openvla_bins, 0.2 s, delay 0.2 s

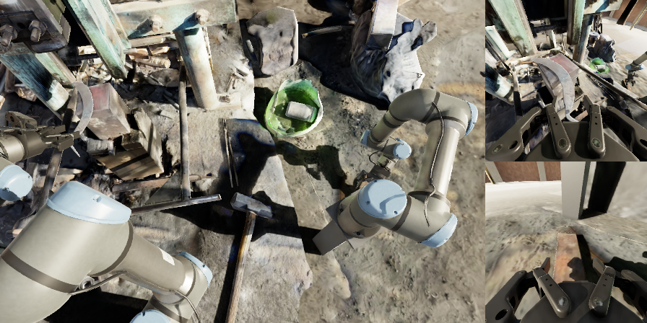R 624 167 1587, -52 84 18, -80 -55 25, 87. L -552 -96 981, 39 -34 85, 90 35 -27, 57. Camera 1520, 0 -42 -91

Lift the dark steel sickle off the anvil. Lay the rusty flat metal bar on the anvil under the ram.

128 131 134 128 128 127 254 134 123 139 128 128 128 166
